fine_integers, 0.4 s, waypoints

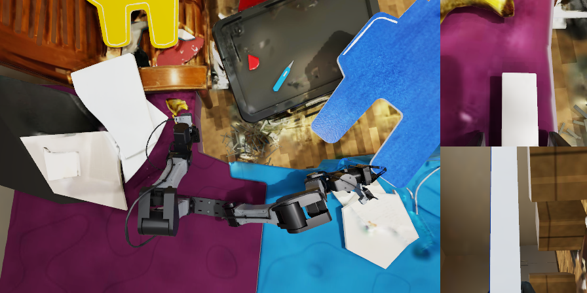R 243 -622 141, 33 -94 4, 6 -3 -100, 10. L 343 131 14, 63 11 -77, 19 -98 1, 32. Camera 217 -74 951, 5 6 -100, 12 -99 -5
24284,-62249,14061,-2860,19833,-20542,1027,34269,13109,1401,-28978,-2783,-10420,3194

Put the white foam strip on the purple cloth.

24284,-62250,14053,-2859,19839,-20538,0,34289,13392,5706,-28853,-2925,-10142,3250
